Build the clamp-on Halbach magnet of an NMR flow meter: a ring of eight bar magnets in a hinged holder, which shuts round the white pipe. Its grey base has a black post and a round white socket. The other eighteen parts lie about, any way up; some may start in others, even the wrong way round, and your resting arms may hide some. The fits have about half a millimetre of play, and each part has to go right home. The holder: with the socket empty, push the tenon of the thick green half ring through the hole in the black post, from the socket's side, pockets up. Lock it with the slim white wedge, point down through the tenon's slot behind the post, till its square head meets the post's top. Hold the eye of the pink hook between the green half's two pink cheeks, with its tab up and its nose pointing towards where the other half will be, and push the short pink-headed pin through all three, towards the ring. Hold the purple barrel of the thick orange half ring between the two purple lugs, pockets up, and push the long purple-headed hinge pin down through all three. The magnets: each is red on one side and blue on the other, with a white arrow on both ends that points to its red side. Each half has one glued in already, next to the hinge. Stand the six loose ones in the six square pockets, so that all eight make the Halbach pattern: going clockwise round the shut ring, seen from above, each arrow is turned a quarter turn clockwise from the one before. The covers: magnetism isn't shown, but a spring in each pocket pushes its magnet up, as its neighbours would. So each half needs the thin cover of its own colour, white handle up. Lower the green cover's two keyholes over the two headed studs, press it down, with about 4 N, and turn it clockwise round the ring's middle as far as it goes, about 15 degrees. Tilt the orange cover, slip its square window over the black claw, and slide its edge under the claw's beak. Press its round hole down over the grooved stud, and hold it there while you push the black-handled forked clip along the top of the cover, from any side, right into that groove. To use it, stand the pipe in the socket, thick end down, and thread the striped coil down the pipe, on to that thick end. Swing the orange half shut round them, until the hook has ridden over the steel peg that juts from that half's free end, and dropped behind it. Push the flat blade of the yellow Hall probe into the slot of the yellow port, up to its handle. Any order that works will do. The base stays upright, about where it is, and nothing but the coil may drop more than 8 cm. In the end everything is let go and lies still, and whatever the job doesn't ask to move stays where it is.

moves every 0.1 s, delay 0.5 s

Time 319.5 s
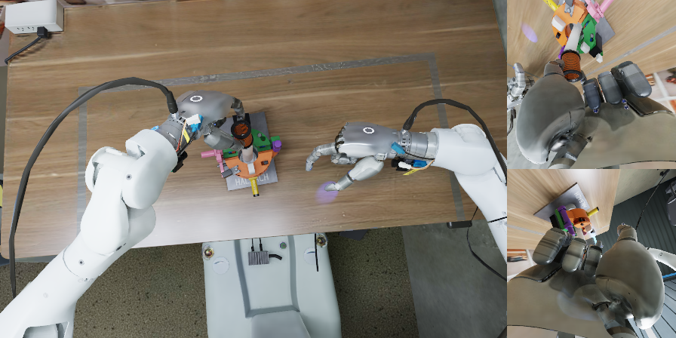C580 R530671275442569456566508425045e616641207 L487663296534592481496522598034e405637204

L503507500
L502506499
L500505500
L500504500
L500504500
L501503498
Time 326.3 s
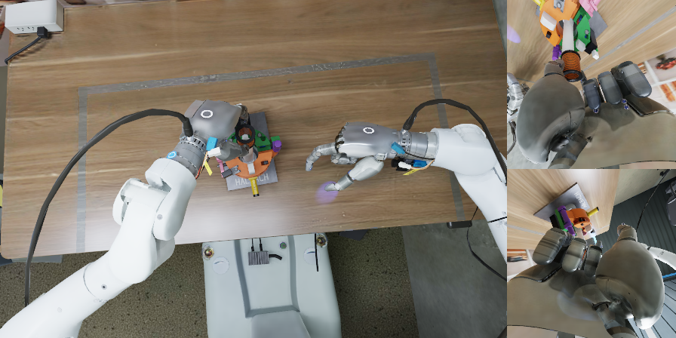C580 R530671275442569456566508425045e616641207 L489666295525597502493500600034e404640199

hold
L500500499498500499490
L499498500496500499490
L497498502494500498490
L498498503493500497490
L497498504494499497490
L497497504494499497490
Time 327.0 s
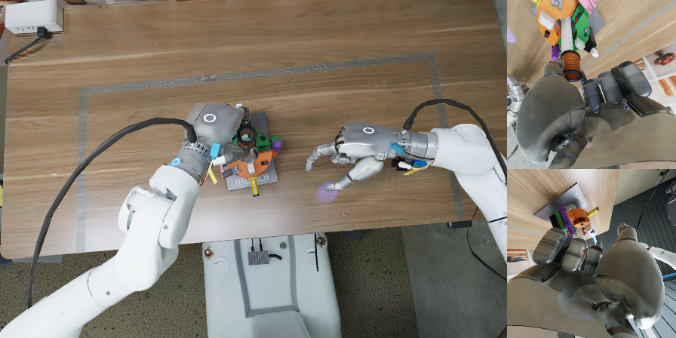C580 R530671275442569456566508425045e616641207 L490666295524597503494499600034e403640199

L498498503493500497490
L498497504493500497490
L497497505494499497490
L497498505494499496490
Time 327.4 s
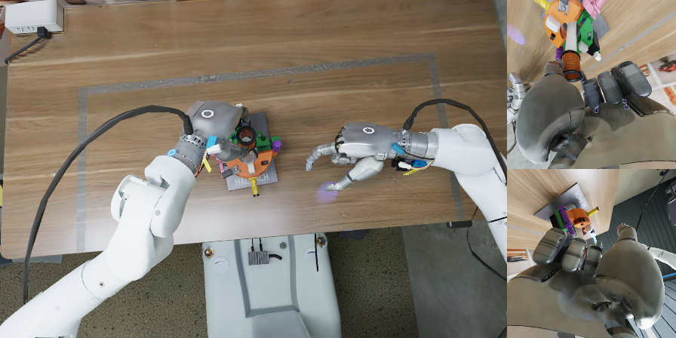C580 R530671275442569456566508425045e616641207 L489666295527596494494508599034e404639201

L498499503496500498490
L498498502
L500498501
hold
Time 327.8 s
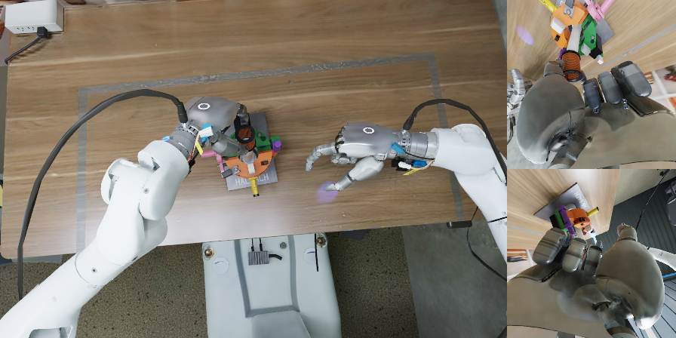C580 R530671275442569456566508425045e616641207 L489666295531594484494519598034e405638204

hold
L500498501
L500497502
L500499502
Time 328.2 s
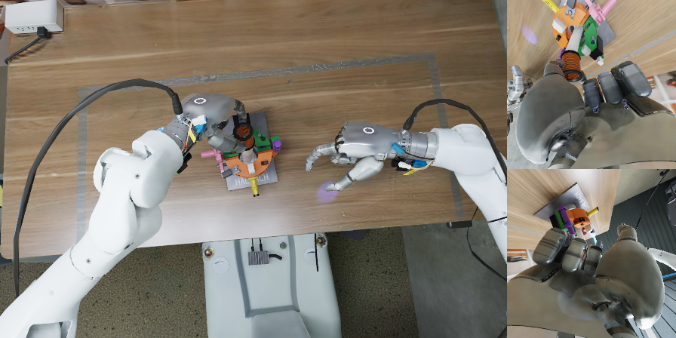C580 R530671275442569456566508425045e616641207 L488665296533592480494523597034e405637205

L500502501
L500504500
L500504500
L501503498
L502502497
L503502496
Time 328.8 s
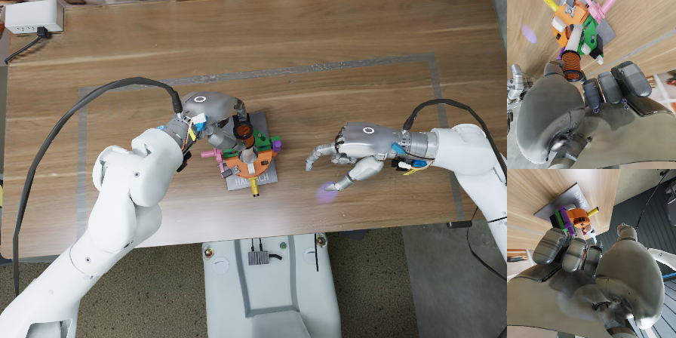C580 R530671275442569456566508425045e616641207 L488665296533592480495523597034e406637205

L503501495
L502502496
L501502496
L500503498502500500490
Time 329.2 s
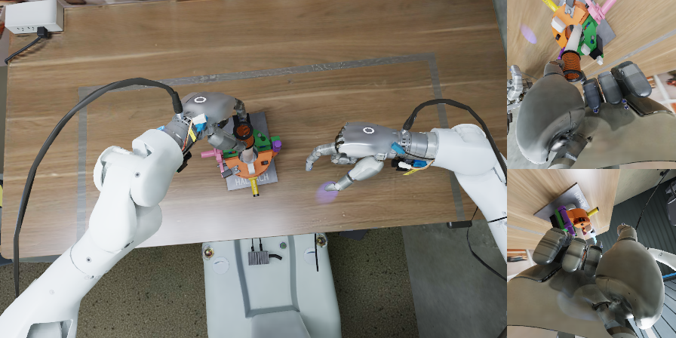C580 R530671275442569456566508425045e616641207 L488665296533592480494523597034e406638205

L500503498503500501490
L500504498505500503490
L500504499507500503490
L502506496508501504490
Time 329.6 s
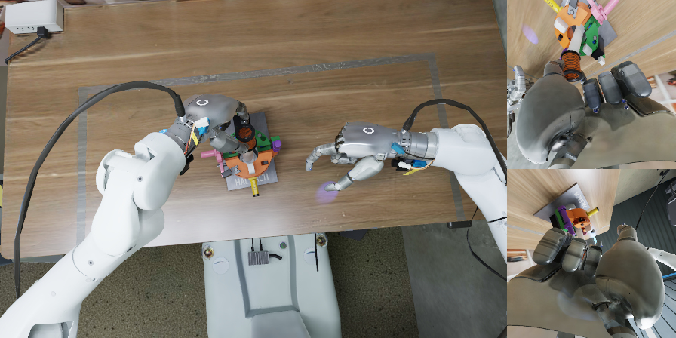C580 R530671275442569456566508425045e616641207 L489665295534592480495523597034e406638204

L501507495509501505490
L503507493509501505490
L502510493508500505490
L502510493504500503490
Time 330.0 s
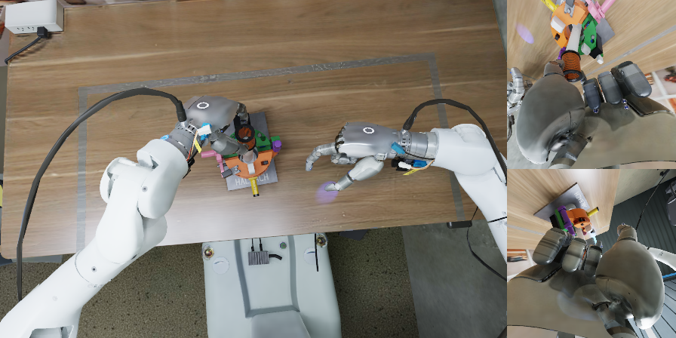C580 R530671275442569456566508425045e616641207 L489666295532594486494517598034e405639203

L500500500500500500490
L500500500500500500490
hold
L501502498
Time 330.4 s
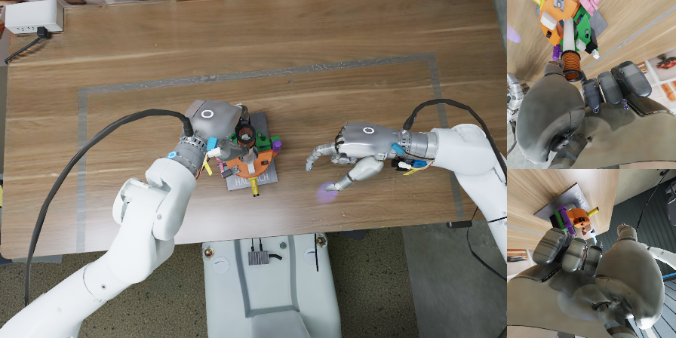C580 R530671275442569456566508425045e616641207 L489666296525597503493499600034e403640199

L501502498
L500502499
hold
L500500499498500499490
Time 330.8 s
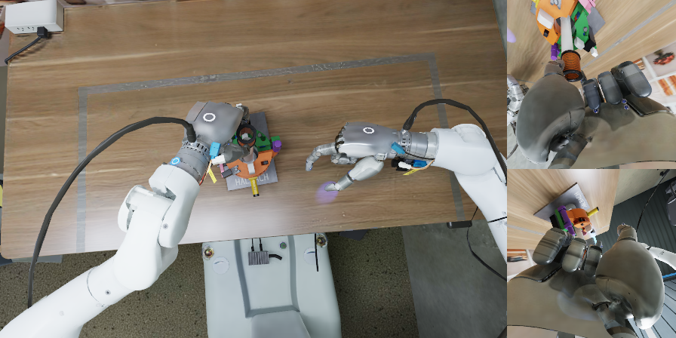C580 R530671275442569456566508425045e616641207 L490666296524597504493498600034e403640199

L499498499496500499490
L498498501494500498490
L498498503493500497490
L497498504493500497490
L497498504493499497490
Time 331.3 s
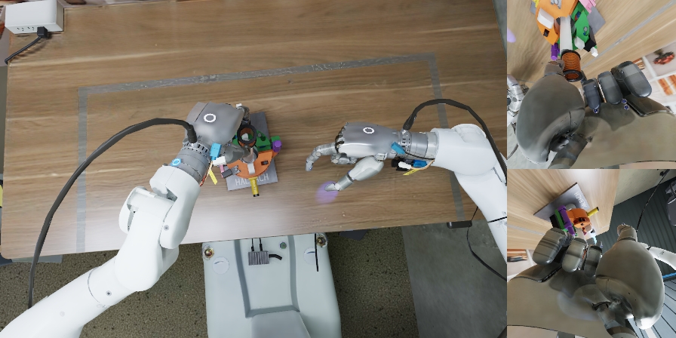C580 R530671275442569456566508425045e616641207 L490666295525597503494498600034e403640199

L497498503493499497490
L497498503493500497490
L497497504493500497490
L497497504493499497490
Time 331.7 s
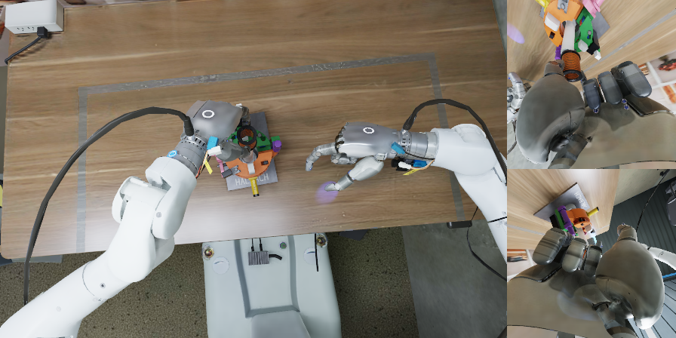C580 R530671275442569456566508425045e616641207 L490666295527596495494507600034e404639201

L498497504497499498490
L499497503
L500498502
hold
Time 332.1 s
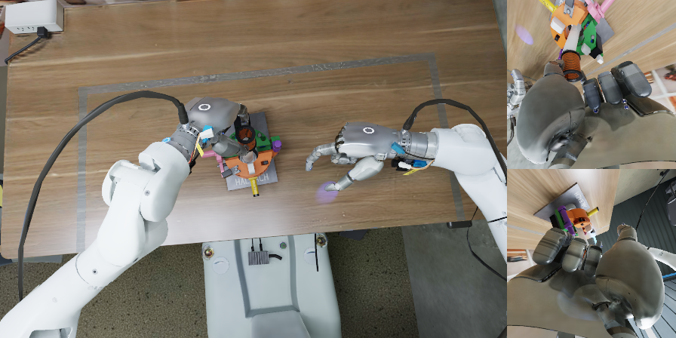C580 R530671275442569456566508425045e616641207 L489666295532593483495520598034e405638203

hold
hold
hold
hold
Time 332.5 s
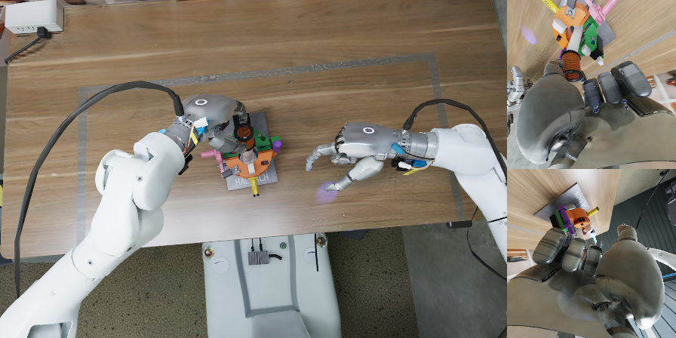C580 R530671275442569456566508425045e616641207 L489665296533592481494522597034e405638205

hold
L499498501499500499490
L499497501
L498499502
L500502501
L500503500
L500503499
L501503498
L501502497
L502502496
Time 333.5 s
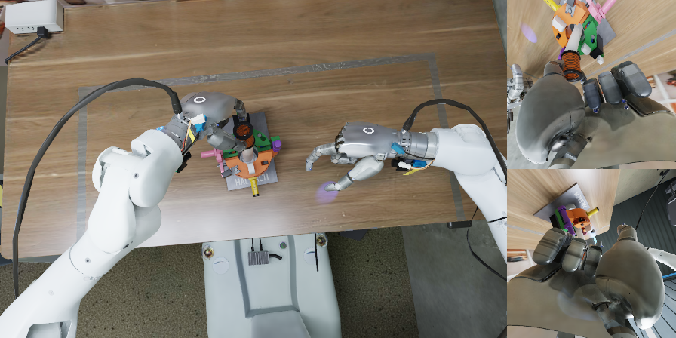C580 R530671275442569456566508425045e616641207 L488665296534592480494523597034e406638205

L502502495
L502502495
L501502496
L500503497501501501490
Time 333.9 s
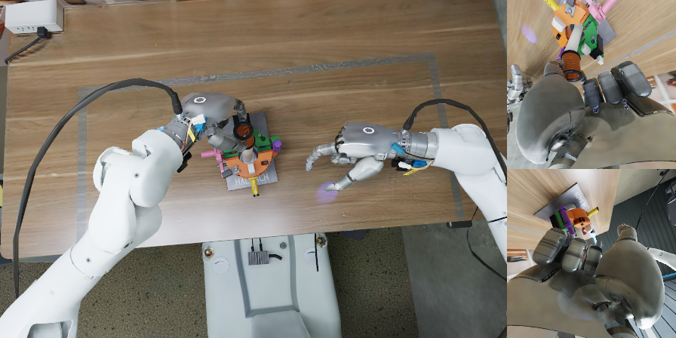C580 R530671275442569456566508425045e616641207 L488665296534592480495523597034e406638205

L499504498502500502490
L499505498505500503490
L501505497506501503490
L502507495508501505490
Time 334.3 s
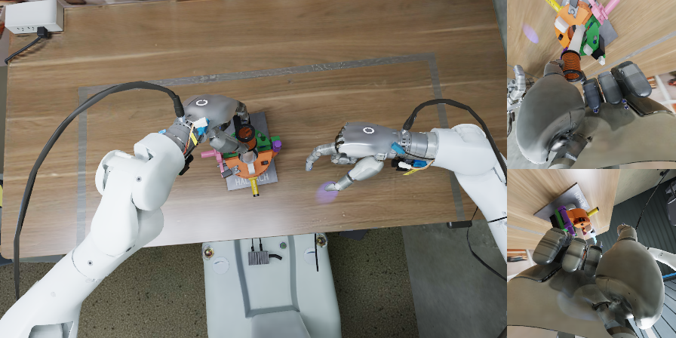C580 R530671275442569456566508425045e616641207 L489665295535592480495523597034e406638204

L502507495510501506490
L503508492509501505490
L502510492507501505490
L501510493503500503490
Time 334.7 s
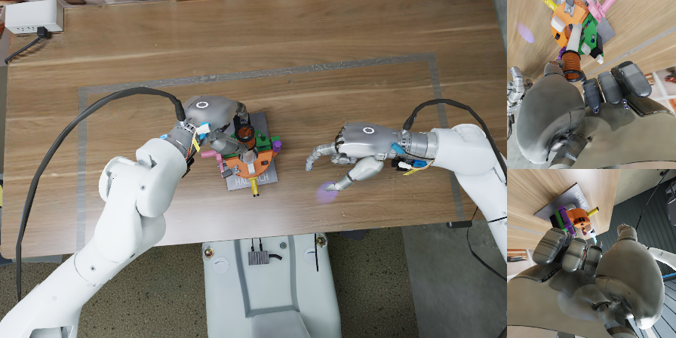C580 R530671275442569456566508425045e616641207 L489666295532594486494516598034e405639202

L500500500500500500490
L500500500500500500490
hold
L500502499
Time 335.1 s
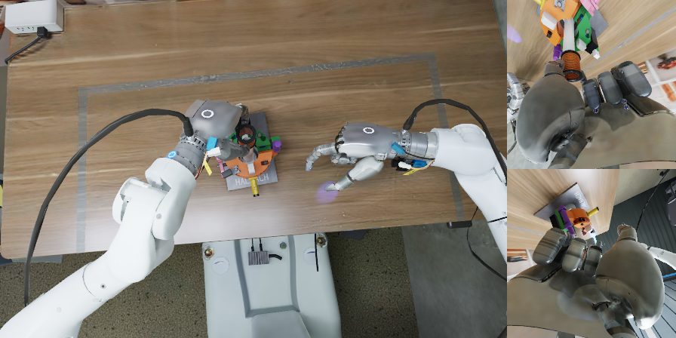C580 R530671275442569456566508425045e616641207 L490666296526597500494502600034e404640199

L501502498
L500502498
L500502500492500501490
L501501501485500501490
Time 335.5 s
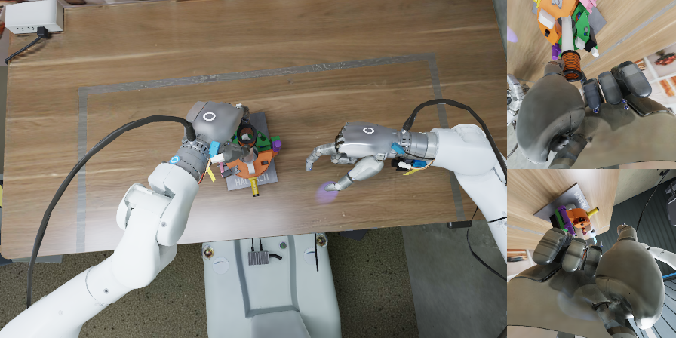C580 R530671275442569456566508425045e616641207 L490666296525597503494499600034e403640199

L499501504483499501490
L499501504484499501490
L499501503490500501490
L499501502496500501490
hold
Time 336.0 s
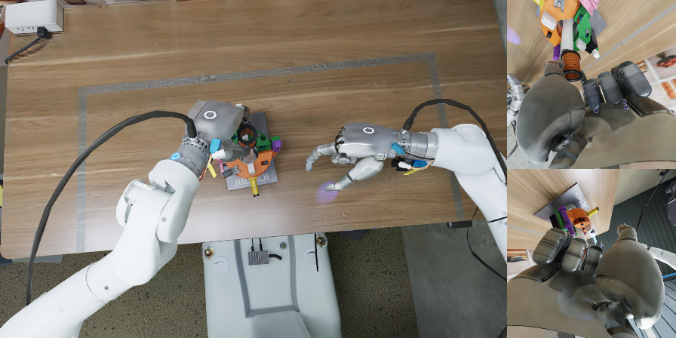C580 R530671275442569456566508425045e616641207 L490666295524597493494509599034e405639203

Le496494501
Le496494501
L498500500
hold
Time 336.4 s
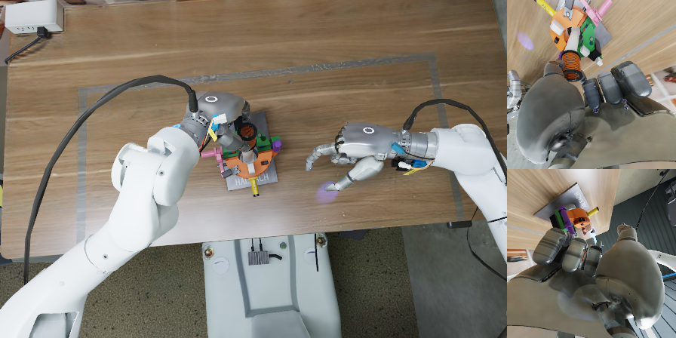C580 R530671275442569456566508425045e616641207 L490666296523595479493523597034e408635210

hold
hold
hold
hold
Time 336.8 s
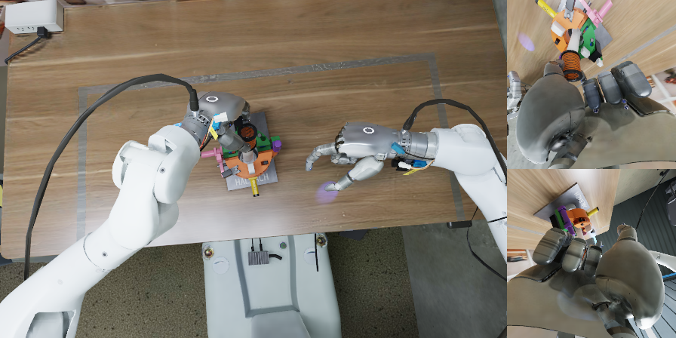C580 R530671275442569456566508425045e616641207 L490666296523595479493524597034e408634211

hold
hold
L500500499
L500501498499500501490
L500501498
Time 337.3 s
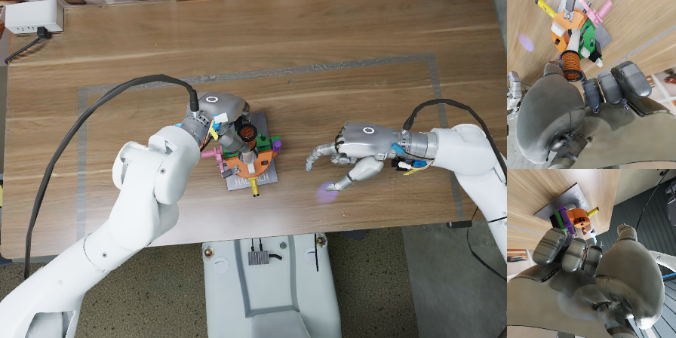C580 R530671275442569456566508425045e616641207 L490666296523595478493524597034e407634211

L500501498
L500502498501500500490e494495498
L500503497e493496496
L499504497505500500490
L500505497508500500490
L500507494508501500490
L500508494508501499490
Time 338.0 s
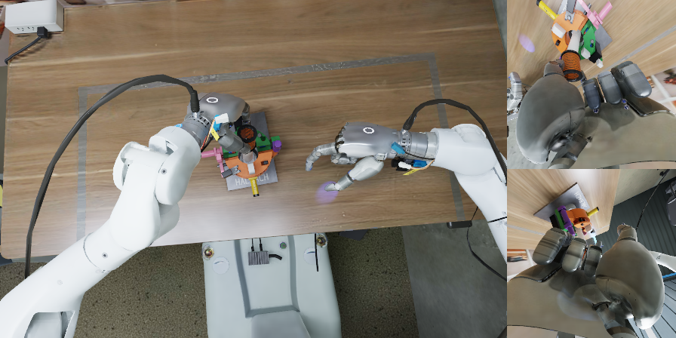C580 R530671275442569456566508425045e616641207 L490667295522595478493524597034e407633211

L499509494508500499490
L499511493507500500490
L500511493505500500490
L500511495504500500490
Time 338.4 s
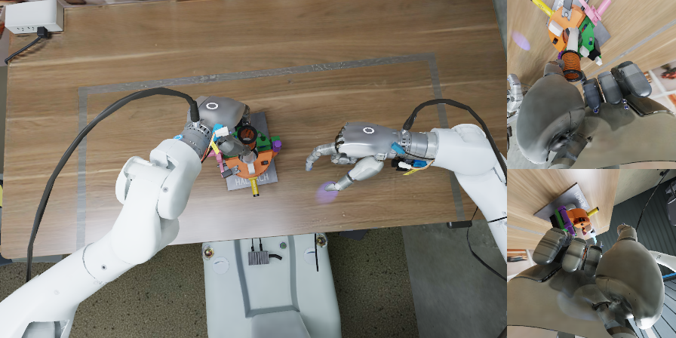C580 R530671275442569456566508425045e616641207 L490667295523597488494514599034e404634206

L500508496
L500508497
L500509498
L500509498
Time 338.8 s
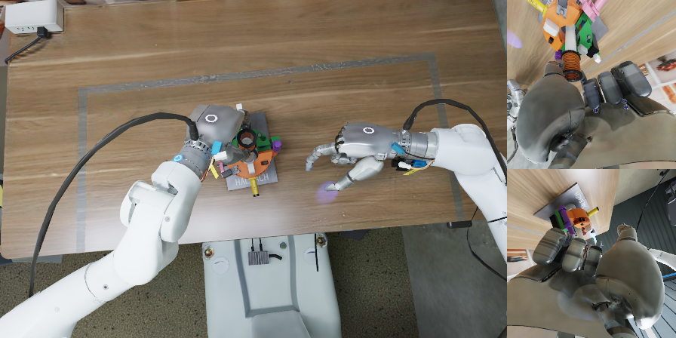C580 R530671275442569456566508425045e616641207 L490670294524597499494503600034e402637200

L499510499
L499511499
L499510499
L499510499
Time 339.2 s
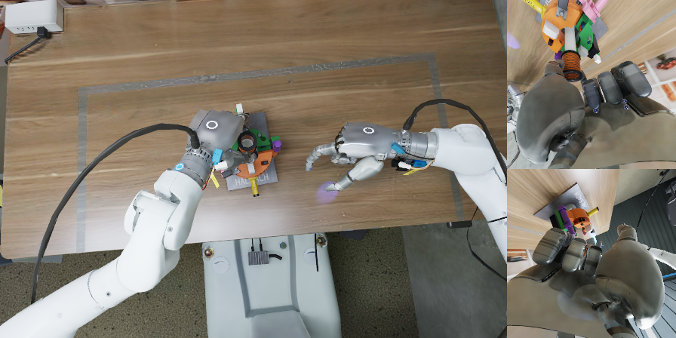C580 R530671275442569456566508425045e616641207 L490672293524597501494500600034e401638198

L499511499
L499510498
L500510498
L500511498
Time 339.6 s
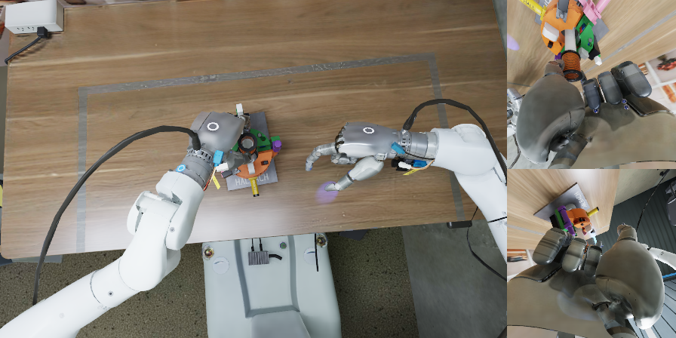C580 R530671275442569456566508425045e616641207 L490674293524597502494500600034e401639197

L499511498
L499511498
L499512499
L500510499
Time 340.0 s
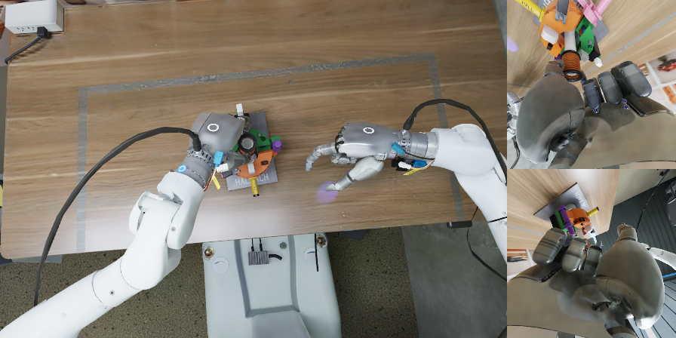C580 R530671275442569456566508425045e616641207 L490676293524597502494500600034e401640197

L500510499
L500510499
L500509498
L500506499
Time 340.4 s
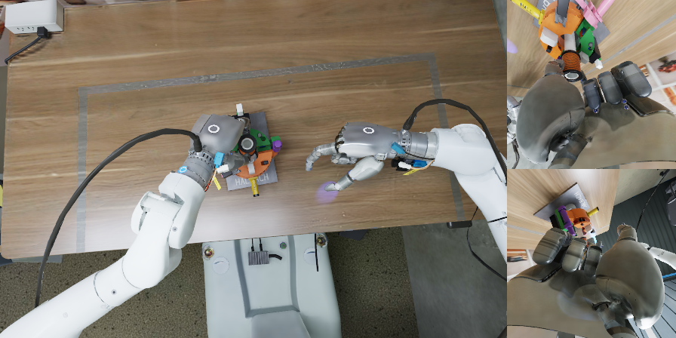C580 R530671275442569456566508425045e616641207 L490679293524597501494500600034e401640196

L500504499
L500503499
L500503499
L500503499
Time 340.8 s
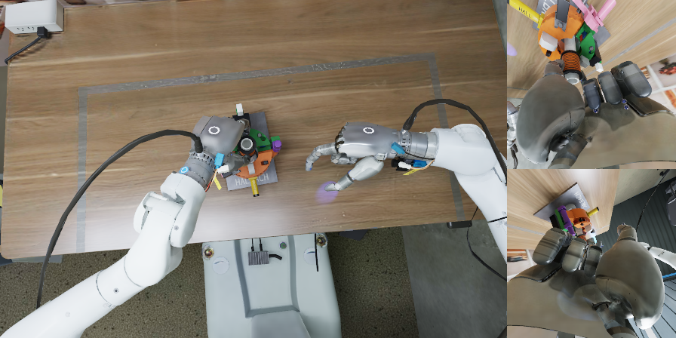C580 R530671275442569456566508425045e616641207 L490681293524597501494500600034e402641195

L501502499
L500502499
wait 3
L500501499500500500529
L500502498500500500529
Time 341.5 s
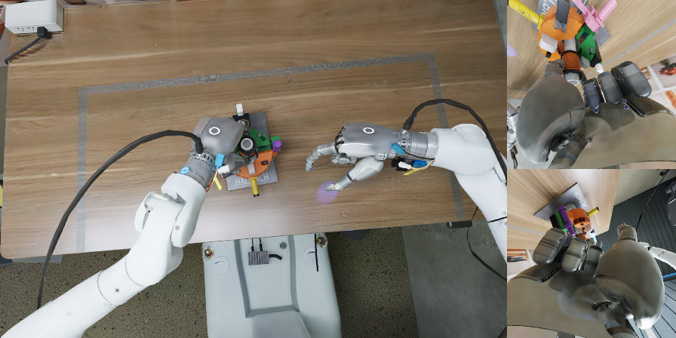C580 R530671275442569456566508425045e616641207 L490682293524597501494500600034e402641195

L500501499500500500518
hold
L500497502
L500497502
L500498501
L500498501
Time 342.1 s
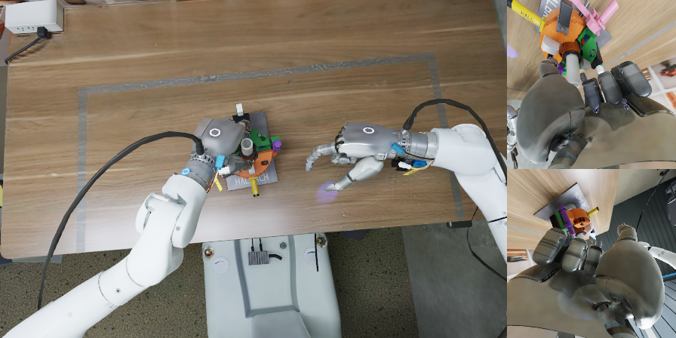C580 R530671275442569456566508425045e616641207 L490683292524597500494501600056e402642195

hold
L497486500
L494474500
L482471498
L472475495
L465485491
L467491491
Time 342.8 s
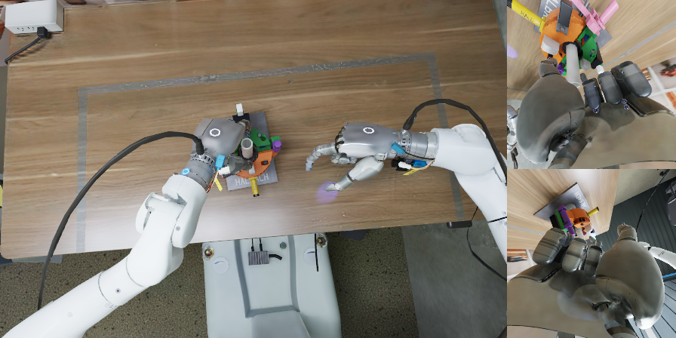C580 R530671275442569456566508425046e616641207 L489682292523597500494502600057e401640194

L471496492
L483497496
L486497496
L487497495
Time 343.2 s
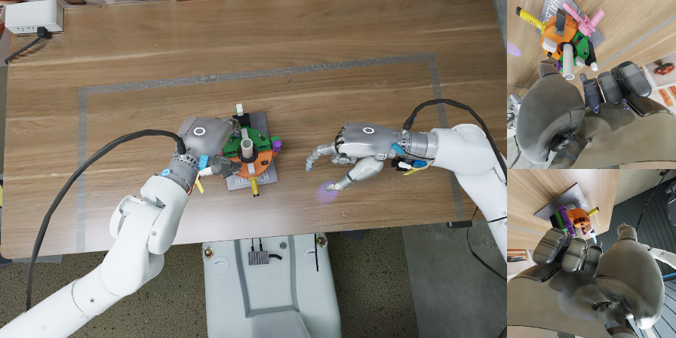C580 R530671275442569456566508425046e616641207 L481673290524597500494502600057e395635191

L485498496
L488498497
L491499497
L492499497e499501490
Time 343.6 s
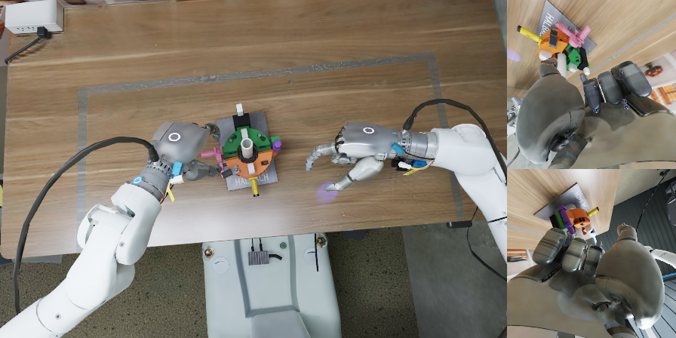C580 R530671275442569456566508425046e616641207 L473672287524597500494501600057e389629184

L493499497e500503490
L493499498
L492499498
L493499499
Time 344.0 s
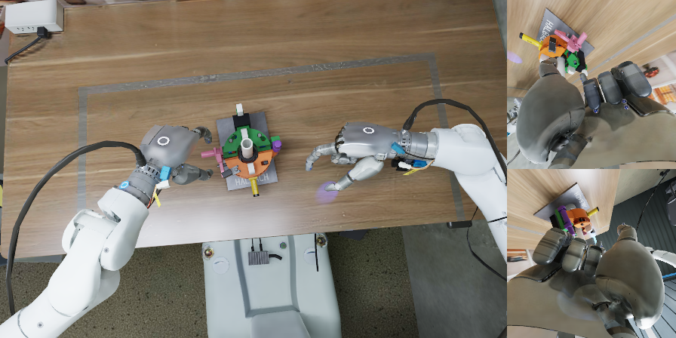C580 R530671275442569456566508425046e616641207 L468672286524597500494501600057e387626180

L496500500e502505496
Le503507497
hold
hold
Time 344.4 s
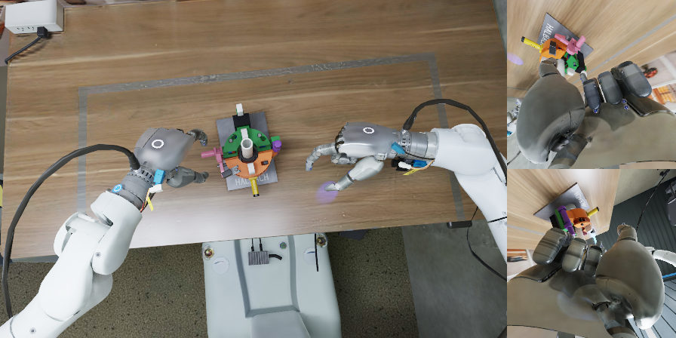C580 R530671275442569456566508425046e616641207 L465671284524597500494501600057e387625177

hold
hold
hold
hold
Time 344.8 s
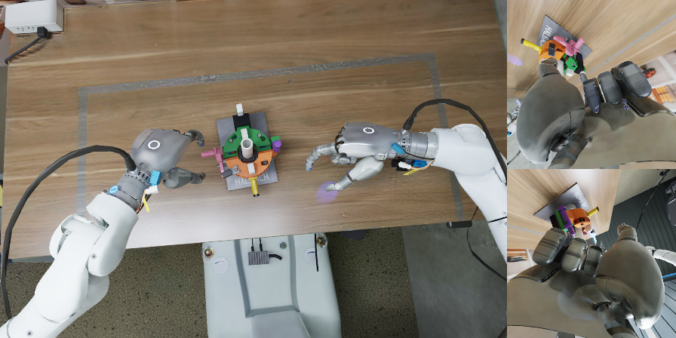C580 R530671275442569456566508425046e616641207 L464671284523597501494501600057e387626176

hold
hold
hold
hold
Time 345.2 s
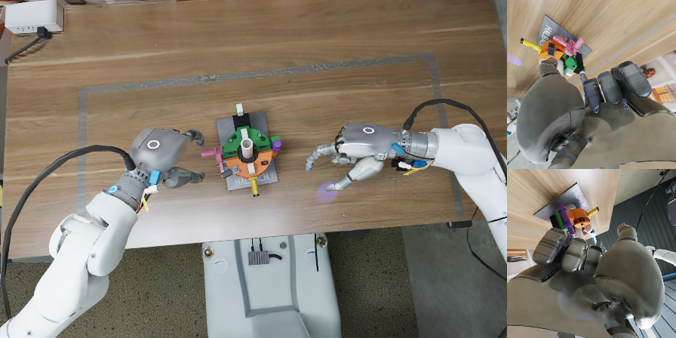C580 R530671275442569456566508425046e616641207 L464671285523597501494501600057e387626176

hold
hold
hold
hold
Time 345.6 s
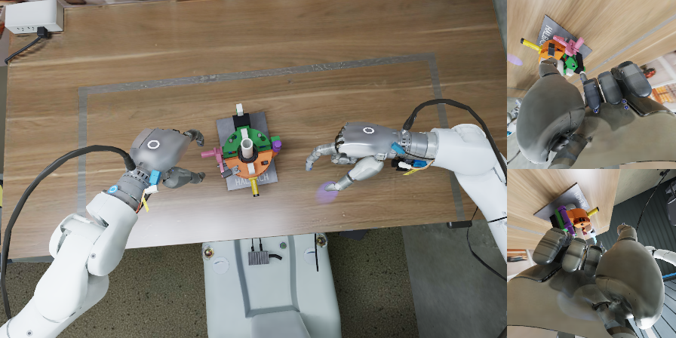C580 R530671275442569456566508425046e616641207 L464671284524597501494501600057e387626176

done
